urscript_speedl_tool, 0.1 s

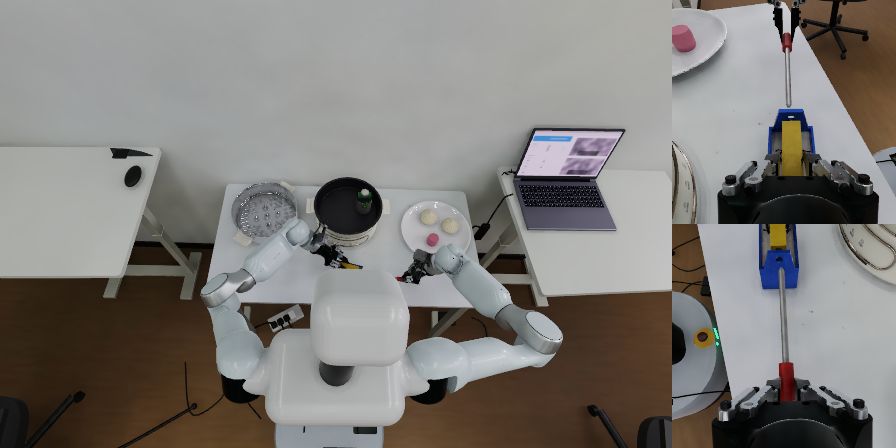R 289 1377 547, -36 93 10, 28 1 96, 17. L 68 1383 601, 67 72 -17, -25 1 -97, 22. Camera 1465, 1 86 50, 100 -1 0

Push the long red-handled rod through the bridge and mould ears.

speedl(in_tool([0.047, -0.003, 0.022, 0.00, 0.00, 0.00]), a=5) # right
rq_move(255) # right
speedl(in_tool([0.000, 0.000, 0.000, 0.00, 0.00, 0.00]), a=5) # left
rq_move(255) # left
